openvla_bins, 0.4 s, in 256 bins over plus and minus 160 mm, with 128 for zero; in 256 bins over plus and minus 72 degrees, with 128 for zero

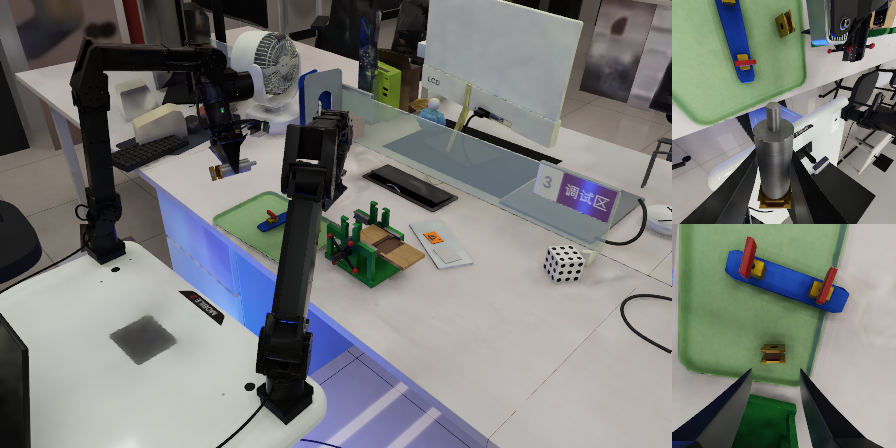R -39 -28 1280, -21 72 66, 53 -48 70, 48. L -232 -126 1228, 25 96 12, 47 -1 -88, 30. Camera 754, 0 -83 -55

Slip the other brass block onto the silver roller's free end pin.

129 128 128 128 128 128 141 128 128 128 128 128 128 0
